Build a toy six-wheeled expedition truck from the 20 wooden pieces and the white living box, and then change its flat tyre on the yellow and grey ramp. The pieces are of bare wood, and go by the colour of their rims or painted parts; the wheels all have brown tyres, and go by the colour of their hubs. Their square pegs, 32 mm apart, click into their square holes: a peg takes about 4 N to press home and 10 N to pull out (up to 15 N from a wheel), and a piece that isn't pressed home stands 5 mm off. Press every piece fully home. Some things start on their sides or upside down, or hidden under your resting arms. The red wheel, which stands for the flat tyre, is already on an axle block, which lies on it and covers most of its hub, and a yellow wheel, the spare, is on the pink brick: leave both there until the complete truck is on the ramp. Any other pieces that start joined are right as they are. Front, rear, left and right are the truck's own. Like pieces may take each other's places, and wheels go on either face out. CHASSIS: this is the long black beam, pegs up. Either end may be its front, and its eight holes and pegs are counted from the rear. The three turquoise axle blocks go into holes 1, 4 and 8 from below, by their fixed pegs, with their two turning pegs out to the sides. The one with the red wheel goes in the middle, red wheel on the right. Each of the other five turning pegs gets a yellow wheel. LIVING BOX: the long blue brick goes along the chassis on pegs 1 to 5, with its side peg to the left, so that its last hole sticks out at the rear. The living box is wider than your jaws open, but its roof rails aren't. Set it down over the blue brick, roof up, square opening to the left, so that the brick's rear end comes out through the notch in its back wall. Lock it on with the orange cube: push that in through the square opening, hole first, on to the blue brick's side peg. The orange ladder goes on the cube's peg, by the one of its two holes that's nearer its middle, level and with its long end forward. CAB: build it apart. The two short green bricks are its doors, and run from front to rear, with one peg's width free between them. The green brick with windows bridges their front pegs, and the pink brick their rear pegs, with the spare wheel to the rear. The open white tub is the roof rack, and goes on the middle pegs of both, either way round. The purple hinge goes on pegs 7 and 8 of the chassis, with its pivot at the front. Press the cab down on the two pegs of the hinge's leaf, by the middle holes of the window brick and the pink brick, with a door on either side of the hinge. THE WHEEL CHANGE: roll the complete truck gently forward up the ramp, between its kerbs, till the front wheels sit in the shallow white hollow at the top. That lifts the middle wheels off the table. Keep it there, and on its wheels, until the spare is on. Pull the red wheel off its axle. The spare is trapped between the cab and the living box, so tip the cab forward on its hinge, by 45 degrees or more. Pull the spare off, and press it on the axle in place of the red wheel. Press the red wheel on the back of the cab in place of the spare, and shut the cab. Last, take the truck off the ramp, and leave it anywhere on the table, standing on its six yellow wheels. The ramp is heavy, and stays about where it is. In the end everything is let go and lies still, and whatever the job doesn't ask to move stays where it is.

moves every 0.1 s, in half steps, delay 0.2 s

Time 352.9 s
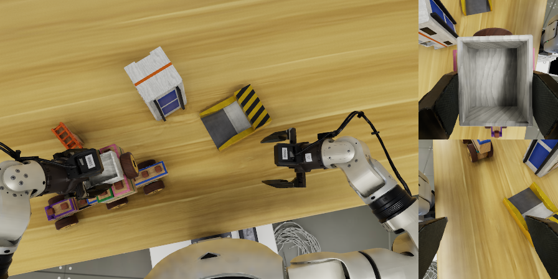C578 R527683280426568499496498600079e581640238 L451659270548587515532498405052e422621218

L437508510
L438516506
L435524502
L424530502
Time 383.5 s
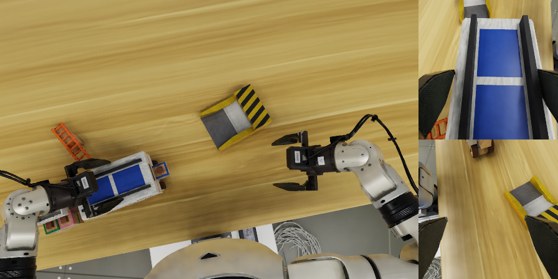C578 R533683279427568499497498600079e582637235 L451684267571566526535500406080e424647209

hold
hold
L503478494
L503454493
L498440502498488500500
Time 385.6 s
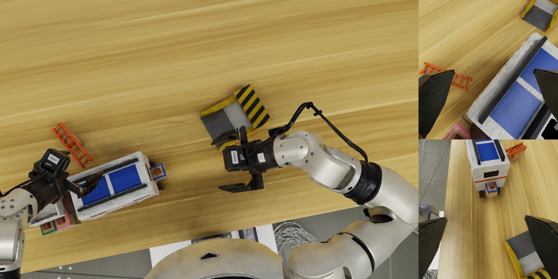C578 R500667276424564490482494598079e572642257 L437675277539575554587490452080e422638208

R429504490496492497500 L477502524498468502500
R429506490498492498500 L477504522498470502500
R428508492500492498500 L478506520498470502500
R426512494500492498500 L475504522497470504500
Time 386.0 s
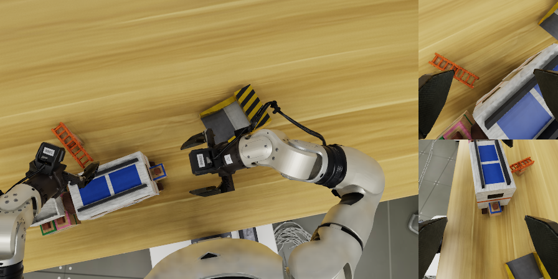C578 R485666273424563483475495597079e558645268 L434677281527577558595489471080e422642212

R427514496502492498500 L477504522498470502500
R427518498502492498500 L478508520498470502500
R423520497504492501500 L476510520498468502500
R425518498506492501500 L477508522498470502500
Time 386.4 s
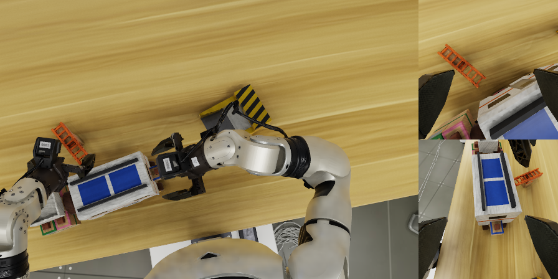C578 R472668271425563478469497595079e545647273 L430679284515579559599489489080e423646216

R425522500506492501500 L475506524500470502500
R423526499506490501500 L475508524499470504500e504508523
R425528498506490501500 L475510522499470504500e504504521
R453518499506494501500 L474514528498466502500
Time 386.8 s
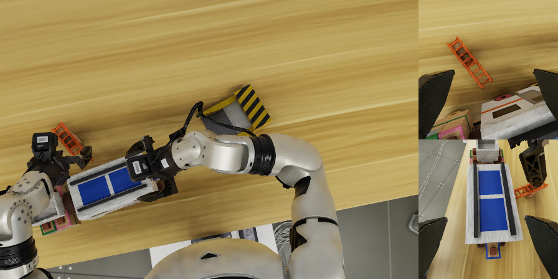C578 R458672270426562475465496593079e535647273 L426683287503582557599491508080e425651221

R481506502 L472520531498460502500
R494496499 L469526533498456502500
R494494497 L466530530497454504500
R494494497 L466528530497456504500
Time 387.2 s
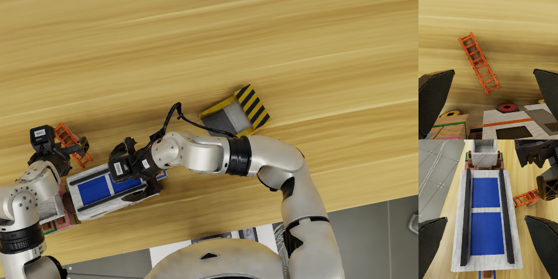C578 R453675270426562474463495593079e529647273 L421689291490584553595492530080e428654226

R494494497 L466522526497462506500
R496496497 L469516523499468506500
R496498497 L475512522499474504500
R498498498 L480506521501480504500
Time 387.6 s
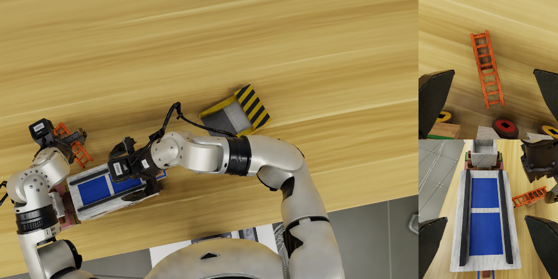C578 R453674271426563475463494593079e529647273 L417695294479586546587494549080e432657231

L484502519503484505500
L486500518503486505500
L490498520503488505500
L490496522503488505500
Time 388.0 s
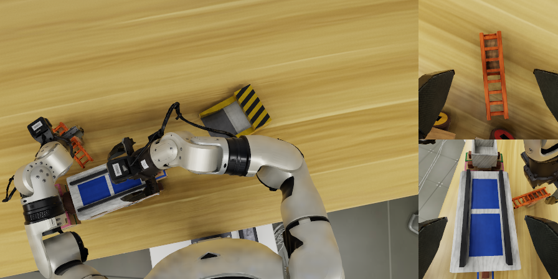C578 R452674270426563475462493592079e529647273 L414699295474587541580497559080e434657234

L490496520503488505500
L492492519504492503500
L495488517506496503500
L499484516506500503500
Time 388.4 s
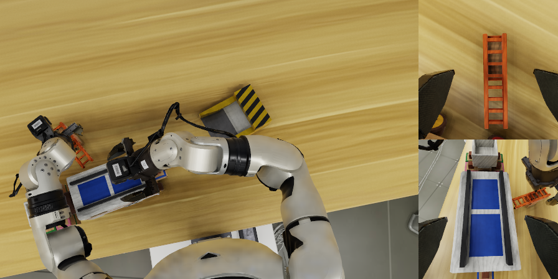C578 R452674270426562474462493592079e529647273 L413702296470588538576498565080e435657237

L501482518507500503500
L501482516506500503500
L501482518507502503500
L501486515
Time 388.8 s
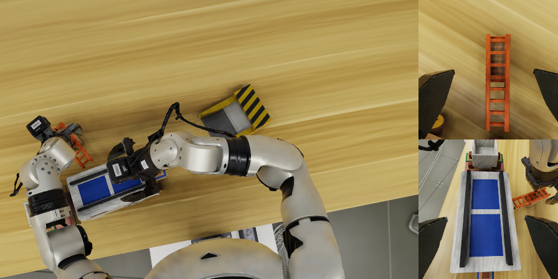C578 R452674270426562474462493592079e529647273 L412702296469588537575499566080e435657237

L500490510
L499494506
hold
hold
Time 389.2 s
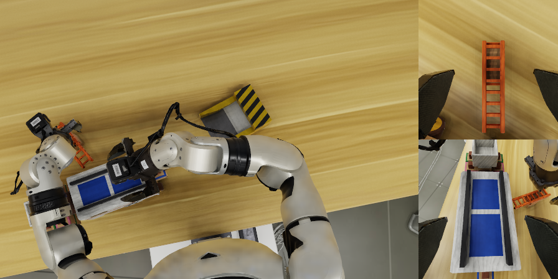C578 R452674270426562474462493592079e529647273 L412700298468586539576498565080e435657238

hold
hold
R492518498498498500500 L500498500500500500470
R484536497 L500500500500500500470
R487546502 L500522500498500500483
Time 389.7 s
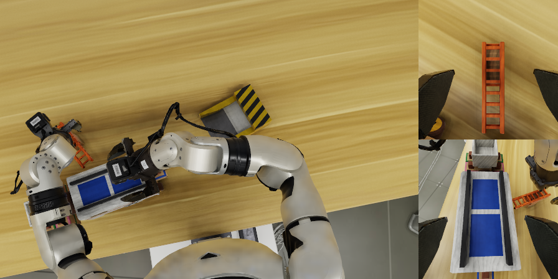C578 R452674270426562474462493592079e528648273 L412700298468586539576498565068e435657238

R495542503498500500500 L502538500
R500530502 L500542498
R502528502 L500538498
R500526500 L499534496
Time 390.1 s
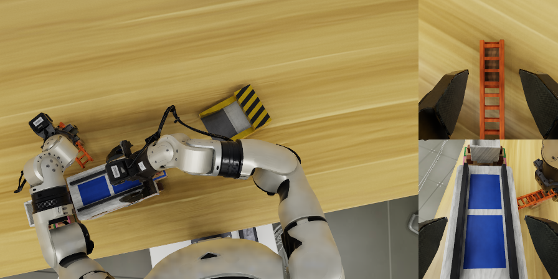C578 R450681270426562473461494592079e527650271 L412704298468586539576498565051e436657238

R502526498 L499532496
R502518498 L499522496
R502512498 L501520496
R502508500 L500518498
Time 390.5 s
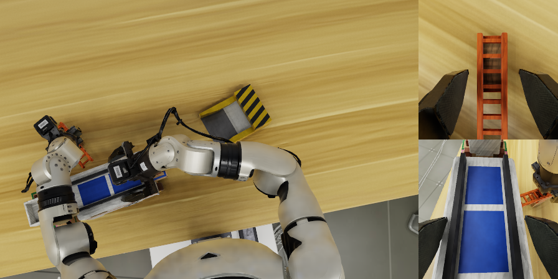C578 R450684270426562473461494592079e527651271 L412708298468586539576498565051e437658239

R502506498 L500520498
R502506498 L500520498
R502504498 L500520498
L500516498
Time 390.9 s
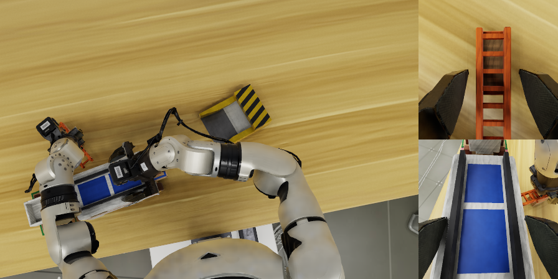C578 R450685270426562473461494592079e528651270 L412712298468586539576498566051e438658239

L500510498
L503506496
L502504498
L502504498
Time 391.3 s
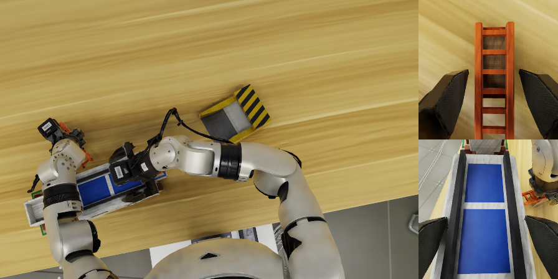C578 R450685270426562473461494592079e528652270 L412713298468586539575498566051e438659240

L501504496
hold
hold
L500502498500500498460
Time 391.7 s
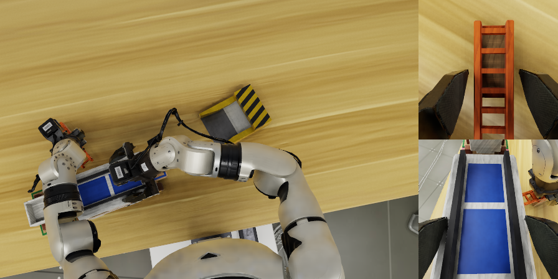C578 R450685270426562473461494592079e528652270 L412713298468586539575498566051e438659240

L500500500500500498460
L500500500500500498464
L498500498500500500470
L498500500500498500470
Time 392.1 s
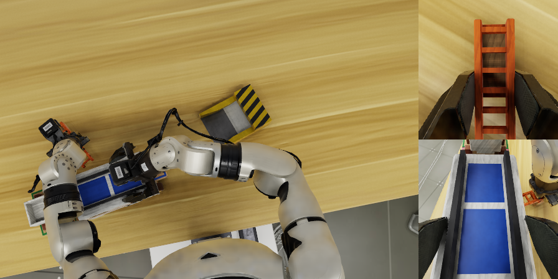C578 R450685270426562472461494592079e528652270 L412714298469587539576498565031e438659240

L498500500500498500470
hold
hold
hold
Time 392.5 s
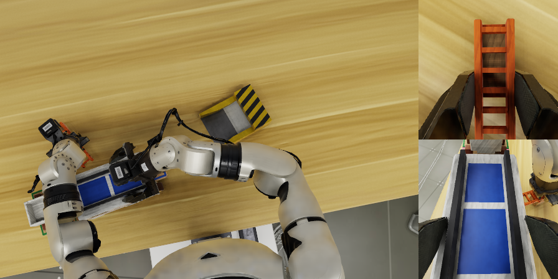C578 R450685270426562472461494592079e528652270 L412714298469587539576498565031e438659240

hold
L496468499499500504490
L490436498499498506490
L466424498496496520490
L444432493492492531490
L432442485490490541490
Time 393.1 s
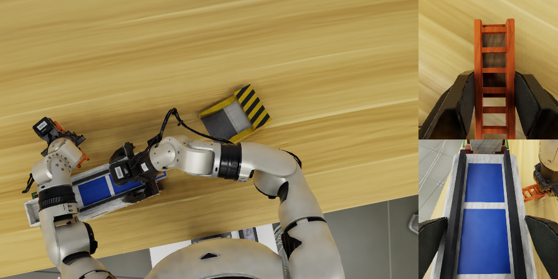C578 R450685270426562472461494592079e528652270 L409706297463585537574503567031e437657239

L429442478489492545490
L436442473491494547490
L441442470491496547490
L449444468491498547490
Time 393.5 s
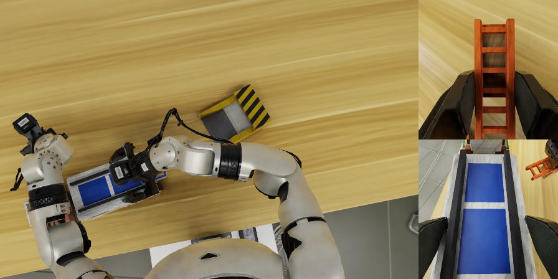C578 R450685270426562472461494592079e528652270 L399698295444577530568521570031e435656239

L453440467491500547490
L460438462493504548490
L464434456493506549490
L471430452493508548490
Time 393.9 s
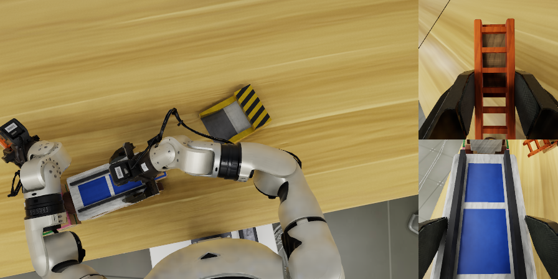C578 R450685270426562472461494592079e528652270 L389688287423559525557545569031e432656232

L477426451495510548490
L485430450495514546490
L491432451497516546490
L498436455498520544490
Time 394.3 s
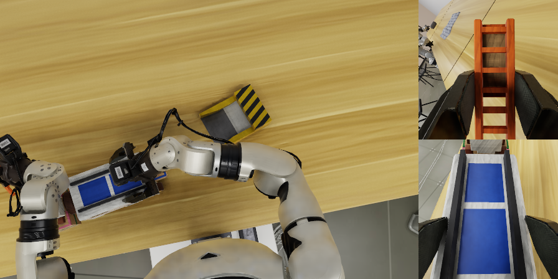C578 R450685270426562472461494592079e528652270 L385679277411537527546564561031e428654221

L504438456498520542490
L513440454498524540490
L518442450498526540490
L523448454498528540490
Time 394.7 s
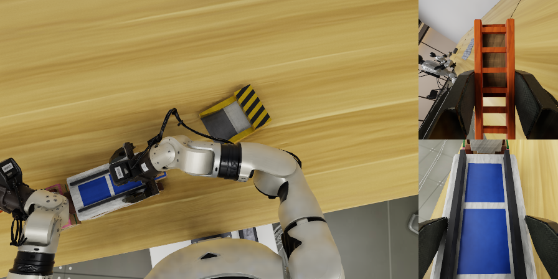C578 R450685270426562472461494592079e528652270 L385673268409520535537576553031e426650210

L528450459499530538490
L537458458497532536490
L543464457498536534490e517454444
L549474455496536532490e522464447
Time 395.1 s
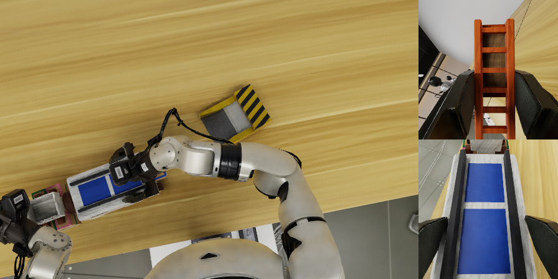C578 R450685270426562472461494592079e528652270 L389668257413503549527587542031e426641197

L556478454496536530490
L542482471498528522490
L544494470496528520490
L551506459490530522490e526492462
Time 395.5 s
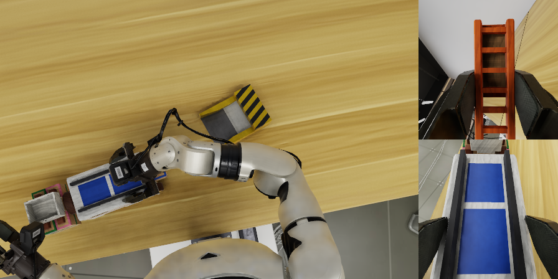C578 R450685270426562472461494592079e528652270 L397665248425492566520592533031e429634188

L540512463489524516490e528500461
L545516468486528518490
L551520467484534519490
L564534453482536519490
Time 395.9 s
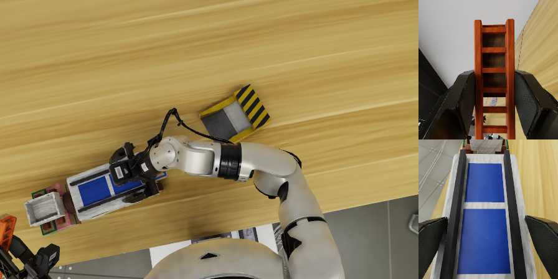C578 R450685270426562472461494592079e528652270 L404666242437488576515595528031e433633183

L567540450482534517490e535510466
L555536458485526513490e537514464
L556538464481530513490
L561542467479536514490
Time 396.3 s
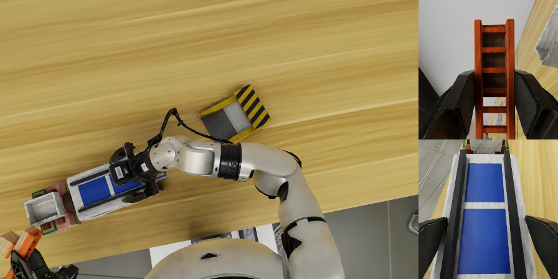C578 R450685270426562472461494592079e528652270 L414670235454487588509598519031e435634180

L547536468484526509490
L549540469484524507490e526516483
L557546468484528507490e530522481
L554546472484526507490
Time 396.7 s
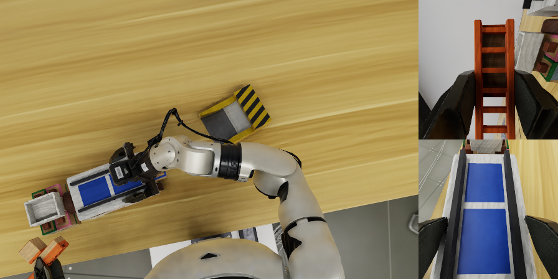C578 R450685270426562472461494592079e528652270 L423676231472490596504599512031e439637178

L555548478482532509490
L564554476482536507490
L551544477485528505490
L553548480485526503490e517522497
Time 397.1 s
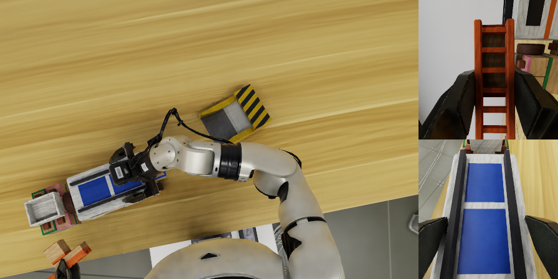C578 R450685270426562472461494592079e528652270 L431683230489494599500600506031e442641177

L558554487485528503490e516528499
L553550490485528503490
L551552498485520501490
L556556505486512499490
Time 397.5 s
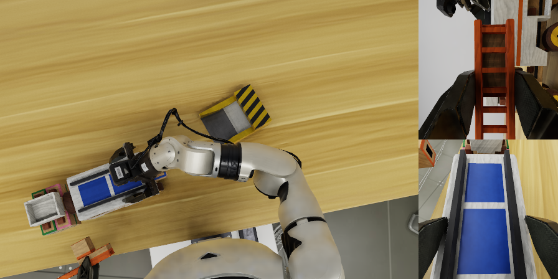C578 R450685270426562472461494592079e528652270 L441691231509497600496600503031e443648178

L559558511488510500490
L545546500490508500490
L536538501490504500490
L530534504490502500490
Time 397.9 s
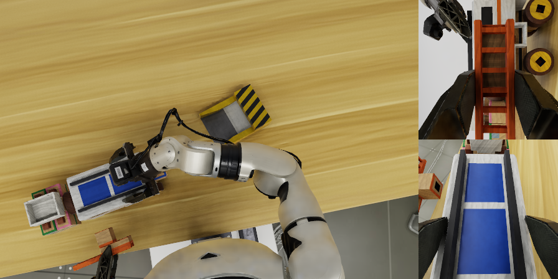C578 R450685270426562472461494592079e528652270 L448698235515499599497600501031e445654181

L529530508492500498490
L526528503492500498490
L521524498492500498490
L517520495492500500490
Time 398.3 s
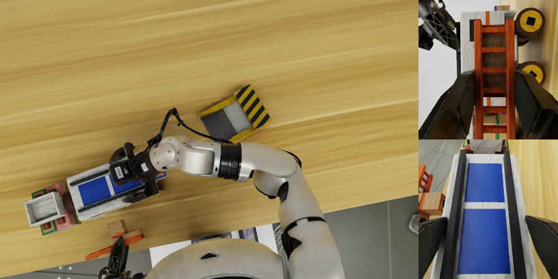C578 R450685270426562472461494592079e528652270 L453702239516500599497600500031e447658183

L517518495492500500490
L517518495492500498490
L517516495494500499490
L518518493494500499490
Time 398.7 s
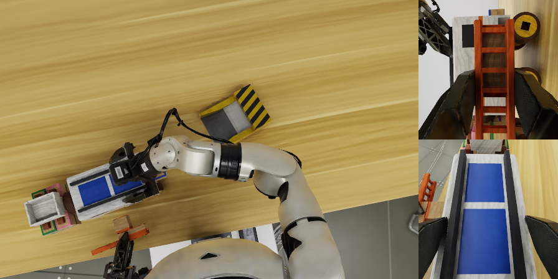C578 R450685270426562472461494592079e528652270 L455705241515501599497600499031e449660184

L514516489494502499490
L511512486492502498490
L507508483492500498490e512496490
L507506483494500499490e512496488
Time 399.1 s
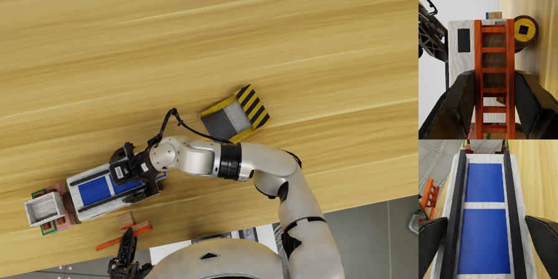C578 R450685270426562472461494592079e528652270 L456706243516501599496600499031e450662185

L505506485
L505506485
L505506487
L505502493
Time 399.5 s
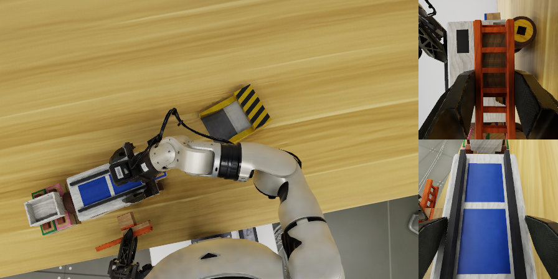C578 R450685270426562472461494592079e528652270 L456707242516503599496600498031e450662184

L503502496
hold
hold
hold
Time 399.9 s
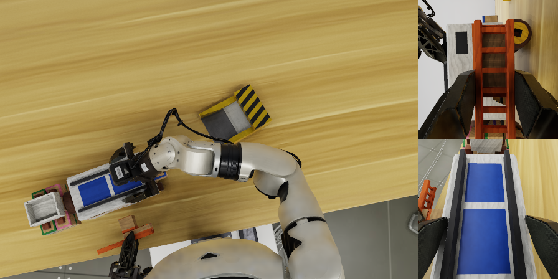C578 R450685270426562472461494592079e528652270 L457707241516504599497600497031e451661184

hold
L515498507
L528498512500502498490
L534498515
L527500509
L514500513
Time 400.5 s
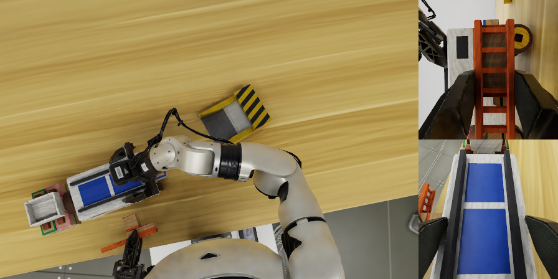C578 R450685270426562472461494592079e528652270 L460707242516503599498600497031e452662184

L505500515
L502500519500500498490
L502500513
L498500512
